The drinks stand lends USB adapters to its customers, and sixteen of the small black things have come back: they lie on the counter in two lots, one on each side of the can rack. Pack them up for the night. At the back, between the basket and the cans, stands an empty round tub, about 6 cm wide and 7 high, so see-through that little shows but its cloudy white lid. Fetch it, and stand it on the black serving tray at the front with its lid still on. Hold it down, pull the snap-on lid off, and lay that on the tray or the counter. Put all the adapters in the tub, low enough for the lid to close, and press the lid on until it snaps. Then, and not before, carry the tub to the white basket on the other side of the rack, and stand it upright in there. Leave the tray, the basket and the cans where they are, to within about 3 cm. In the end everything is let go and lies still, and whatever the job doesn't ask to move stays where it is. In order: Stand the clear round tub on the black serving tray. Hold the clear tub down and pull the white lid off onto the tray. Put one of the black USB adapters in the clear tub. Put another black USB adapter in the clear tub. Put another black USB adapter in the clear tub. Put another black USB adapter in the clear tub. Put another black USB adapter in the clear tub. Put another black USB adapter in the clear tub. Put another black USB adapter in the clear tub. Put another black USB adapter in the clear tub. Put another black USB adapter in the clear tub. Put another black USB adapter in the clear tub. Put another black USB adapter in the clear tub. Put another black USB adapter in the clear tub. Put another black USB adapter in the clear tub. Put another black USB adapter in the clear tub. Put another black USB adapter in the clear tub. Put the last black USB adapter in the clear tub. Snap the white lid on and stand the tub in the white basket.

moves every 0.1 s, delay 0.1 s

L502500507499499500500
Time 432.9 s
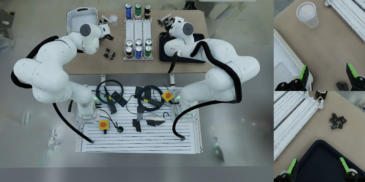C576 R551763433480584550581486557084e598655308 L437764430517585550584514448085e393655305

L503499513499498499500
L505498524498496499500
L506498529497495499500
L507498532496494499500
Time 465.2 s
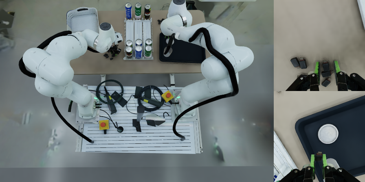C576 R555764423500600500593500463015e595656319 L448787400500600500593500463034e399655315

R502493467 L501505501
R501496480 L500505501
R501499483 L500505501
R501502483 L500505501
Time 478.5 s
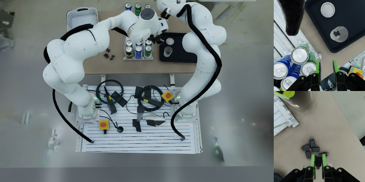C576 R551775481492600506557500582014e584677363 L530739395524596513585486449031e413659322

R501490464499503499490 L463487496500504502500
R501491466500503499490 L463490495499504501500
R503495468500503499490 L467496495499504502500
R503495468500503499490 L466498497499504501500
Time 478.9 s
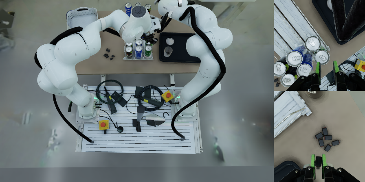C576 R552771467493600505561500579014e586669354 L516735393522597512583488445031e406656314

R501492467499503499490 L465498496500504501500
R501492468 L465499495500504501500
R502493468499503499490 L465500496500503502500
R502493467499503499490 L466500496499504502500
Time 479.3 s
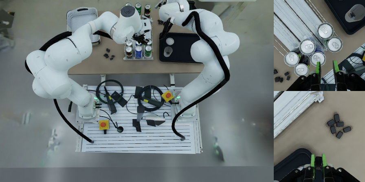C576 R553768454495600504564500577014e588663343 L502735392520597511580490441031e399655306

R502492467500503499490 L465500496499504501500
R501493468500503500490 L465501496499504501500
R501493468499503499490 L465504496500504501500
R501493468499503499490 L467506496500504501500
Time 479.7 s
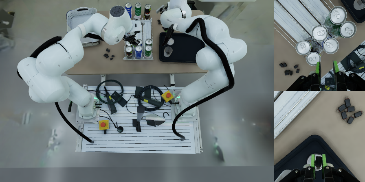C576 R554765440496600503568500574014e592658331 L487735390517598509577492436031e392655299

R501492467 L467509496500504501500
R502493467499502499490 L467510496500504501500
R502493467499503499490 L469513496500504501500
R501493468499503499490 L470515497500504501500
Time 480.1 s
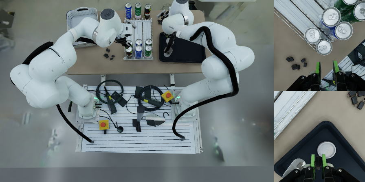C576 R555762427497600502570500571014e596656319 L474739389516598509573494432031e386657292

R501493467499503499490 L471518498500504501500
R502493466499503499490 L472520498500504501500
R501497473 L474522497500504501500
R501501478500502500490 L476523497500504501500
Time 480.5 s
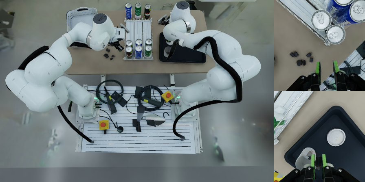C576 R556760414499600501573500568014e600655308 L462747387514599507570496428031e382658288

R500503483 L476524498500504501500
R499502484500502500490 L477525499500504501500
R499501487 L477525498501504501500
R500502489 L477525498501504502500
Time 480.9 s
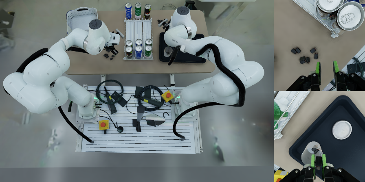C576 R557760406499600501575500566014e602656302 L452758386511599507565497424031e380659286

R499502495 L486514499
R499502495499501500490 L489512500
R499501495 L489512499500502500500
R499502494 L485517498500503501500
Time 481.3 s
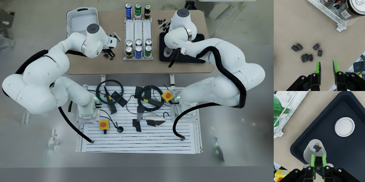C576 R557762404500600501575500566014e603656299 L445765385510599507563499422031e379659285

R499500496 L492509500
R499500497 L494505500
R499500497 L493506500500501500500
R499501497 L492508499
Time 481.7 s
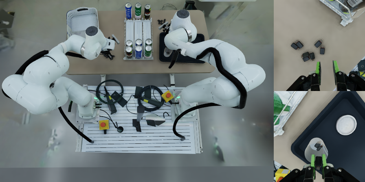C576 R557762402500600500576500566014e604656298 L441769385508599507561500421031e379659285

R499501497 L495506499500502500500
R499500498 L496504499
R498500498 L495505500
R498500498500501500490 L495506500
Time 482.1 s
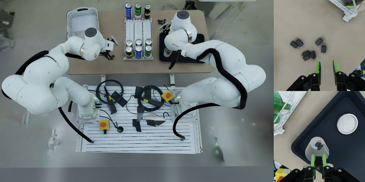C576 R558762401500600500576500566014e604657298 L439772385508599506560500420031e379659285

R499500498 L495506500
L497503500
hold
hold
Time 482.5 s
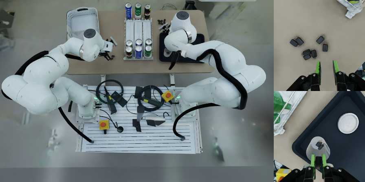C576 R557763400500600500576500565014e604657297 L437774385508599506560500420031e379659285

hold
R499505500 L505503503
R499511500 L509508505
R499518501 L513517508
R499521501 L514522509499499500500
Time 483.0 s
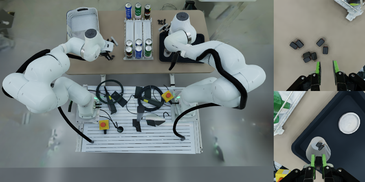C576 R557765400500600500576500565014e604657298 L439776386508599507560500420031e381658288

R499519501 L509519506
R499517501 L504514502
R499514501 L501510499
R499513501 L501510499
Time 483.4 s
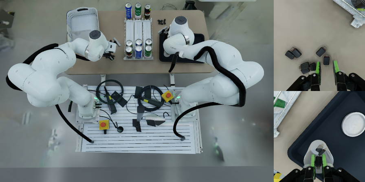C576 R557773400500600500576500565014e602656301 L442783388508600506560500420031e386656297

R499507501500500500514 L502509500
R499503501500500500506 L502506500
R499500501500500500506 L501502499500500500470
L501501499500500500470
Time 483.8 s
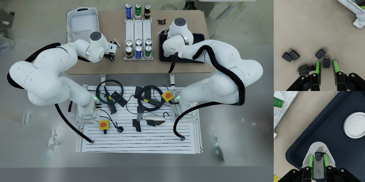C576 R557775400500600500576500565020e601656303 L442786388508600506560500420029e387655299

R500492501 L501501500500500500474
R500484501 L500500500500499500483
R500472501 L500492500500499500487
R500467502 L500484500500500500487
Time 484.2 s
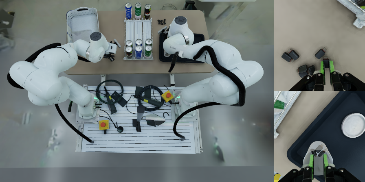C576 R557771401500600500576500565020e602656302 L442786388508599506561500420014e387656298

R500473512499506500500 L503473499500500500487
R500483521499512500500 L505468499
R499497531499514500500 L511468500500500499490
R497503534499514500500 L514469500
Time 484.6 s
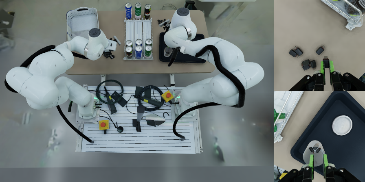C576 R557761407500600500583500555020e601656302 L444775388509599507560500420014e384657292

R497505535500515500513 L517471499500500498490
R498505534500515499513 L518471499
R498505533500515499510 L518471499
R499506534500516499500 L518471499500499499490
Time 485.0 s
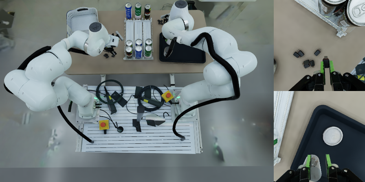C576 R556763421500600500594500535032e596656316 L451763389510599508560500420014e382658289

R499506535500515500500 L518471500
R499506534500515500500 L517472499500500498490
R498506534500515500500 L519472499
R499507534500515499500 L522473499500500498490
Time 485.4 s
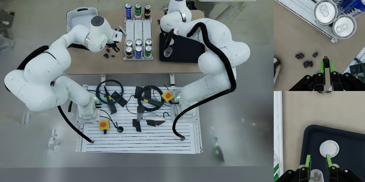C576 R555766434500600500599500512033e592658329 L458751390512599509560500420013e382658289

R499507534499515499500 L525476500
R499506534499515500500 L527479501500500499490
R499505535500515500500 L529482501500500499490
R499506534500515500500 L530484501
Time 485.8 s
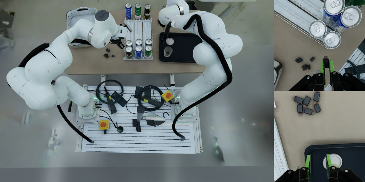C576 R554769449500600500599500489033e589662342 L468741390514598510560500420013e384657291

R498507533499515499500 L531488501499499498490
R499507534499516499500 L533490502
R499505528500513500500 L534493502500500498490
R499504522500510500500 L534495501
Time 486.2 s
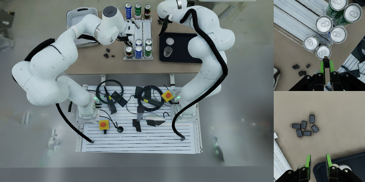C576 R553772462500600500594500467033e586668353 L481736392517598510561498420013e389656297

R499502517499508500500 L534498501
R499502518499507499500 L534499502500500499490
R499503515500506500500 L535499503501500498490
R499503511500505500500 L534500502
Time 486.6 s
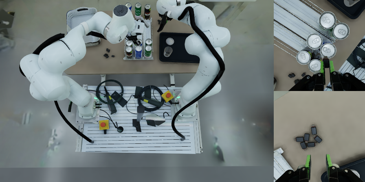C576 R553773470500600500590500455033e585673359 L495735393519598511560498420013e396655304

R499502509500505500500 L534500502501499499490
R499502511500505500500 L535500503
R499503511499505500500 L535501503501500499490
R499502511499504500500 L534501502
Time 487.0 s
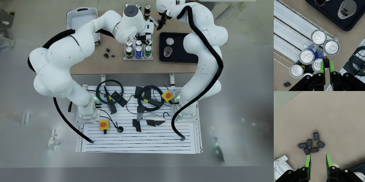C576 R553774474500600500586500449033e584675362 L509735394520597512560498420013e403656311

R499501507 L534504502500500498490
R499501502 L534506502
L533510503501500498490
L533510502
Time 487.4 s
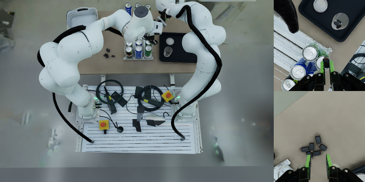C576 R552774476500600500585500447033e583678365 L523737395523597513560497420013e410658319

L531513502
L530515503500499499490
L529518503
L528520501501500498490
